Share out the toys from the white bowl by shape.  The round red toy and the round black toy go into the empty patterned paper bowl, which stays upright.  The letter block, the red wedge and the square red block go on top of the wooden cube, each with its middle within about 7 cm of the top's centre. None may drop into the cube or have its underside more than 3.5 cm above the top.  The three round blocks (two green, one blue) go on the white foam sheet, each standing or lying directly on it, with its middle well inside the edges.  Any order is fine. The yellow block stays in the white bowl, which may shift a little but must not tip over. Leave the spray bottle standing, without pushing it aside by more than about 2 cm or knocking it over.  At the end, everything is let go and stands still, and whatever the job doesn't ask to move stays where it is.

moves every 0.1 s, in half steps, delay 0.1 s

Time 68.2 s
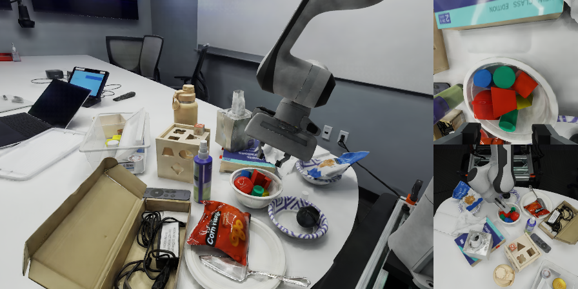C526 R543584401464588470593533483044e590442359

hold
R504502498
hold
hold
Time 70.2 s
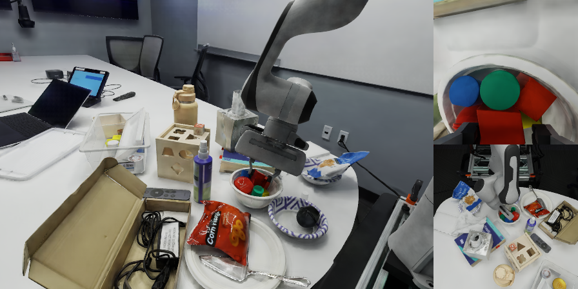C526 R538596399468589467595526481044e577450364

R495506507508500503500
R497504508508500503500
R497504506506500503500
R497504506506500503500
R497504506506500503500
R497504506506500503500
R497504506506500503500
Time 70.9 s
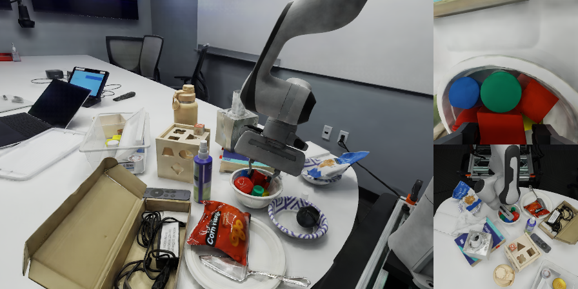C526 R538597399468589467595527481044e577450364

R499504506506500503500
R498504504
R498504500
hold
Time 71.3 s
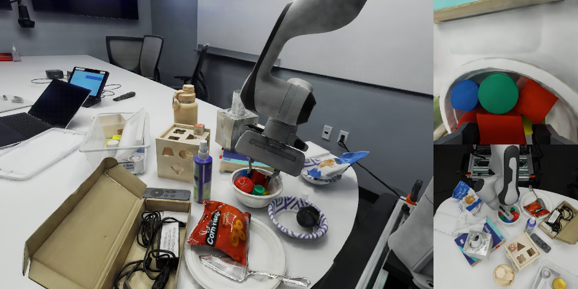C526 R538597400467589470594529482044e576450364

hold
hold
hold
hold
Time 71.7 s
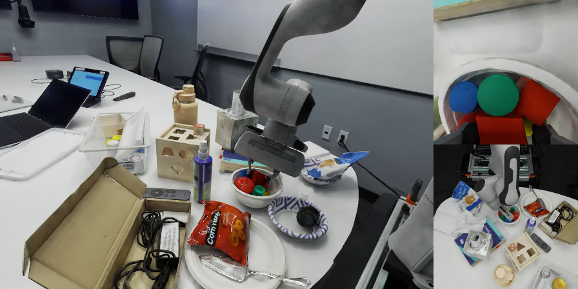C526 R537597400467590470594528482044e576451364

hold
R500498500500500500494
R500498500500500500494
R500498500500500500489
R500498500500500500489
R502498500500500500494
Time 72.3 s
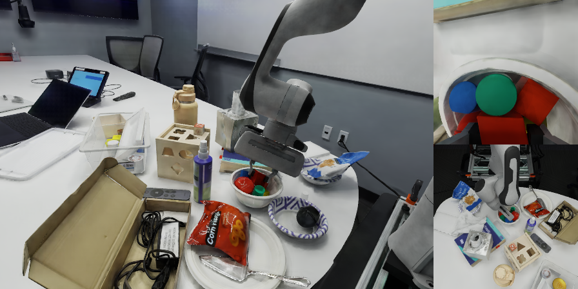C526 R537597400467590470594528482033e576451364

R502498500500500500489
R502498500500500500494
R502498500500500500494
R502478500500500500494
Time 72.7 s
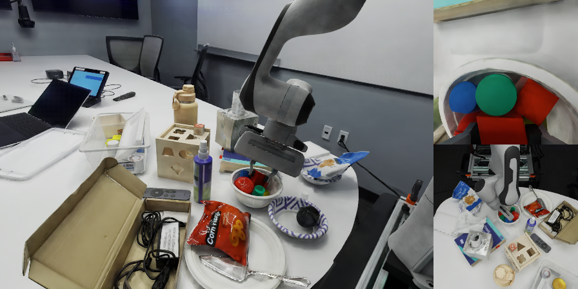C526 R537597400467590470594528482032e576451364

R502458500500500500504
R502434498
R502412498
R505390491
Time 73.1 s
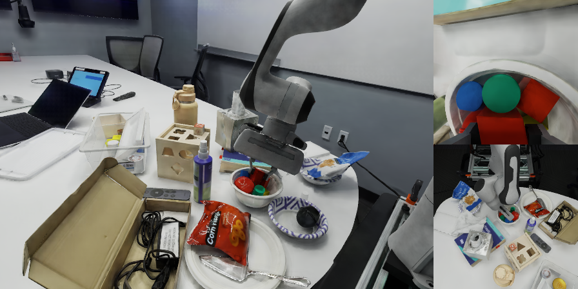C526 R537594402468590471594528483032e579448363

R508378485
R512402479
R513432474
R517462472494500499500
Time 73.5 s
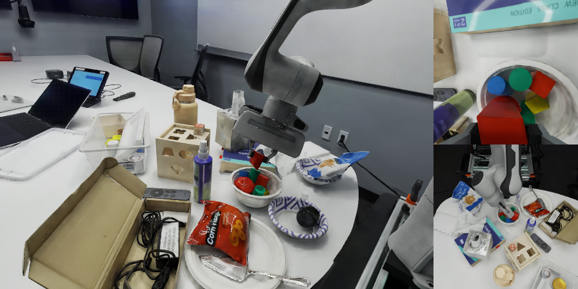C526 R535582403467590473594530483032e587443359

R517482474494500497500
R514490478494500497500
R512490480494500497500
R508488485
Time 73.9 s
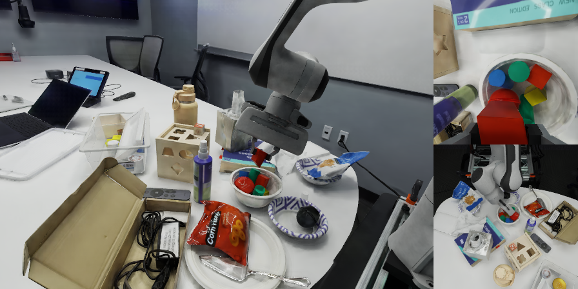C526 R537580401467590472594529483032e591441357

R505488489
R503488494
R502492498
hold
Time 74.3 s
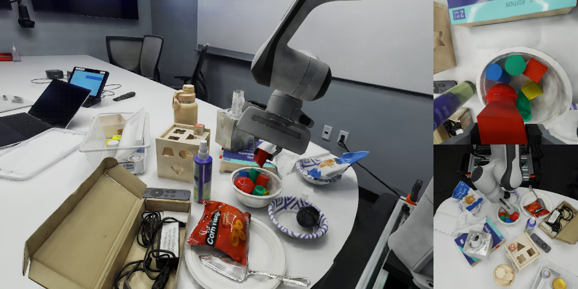C526 R538579400467590470594528482032e592440356

hold
R498504502
R498504502
R498504502
R498504502
R498504502
R498504502
R498504502
R498504502
R483494508
R470484516
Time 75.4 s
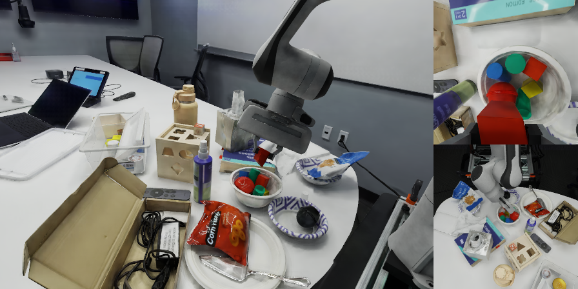C526 R538578400467590470594529482032e593440356

R445470525506494497500
R425460533512490497500
R437468526510490499500
R432466524516486498500
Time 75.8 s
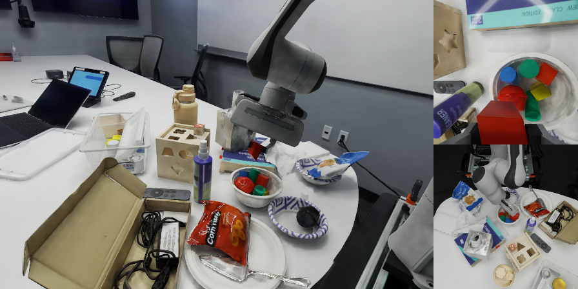C526 R532574403470591472595527486032e593440355

R433468526520480496500
R431468530524480495500
R422464535524480497500
R416464540524482497500
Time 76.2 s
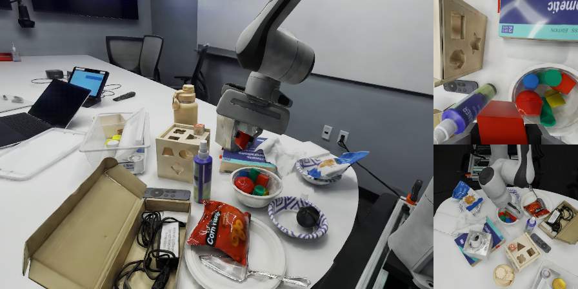C526 R523568406474594477597526498032e592440354

R412466543524482495500
R428478539520486496500
R424484539520484496500
R423488543521482493500
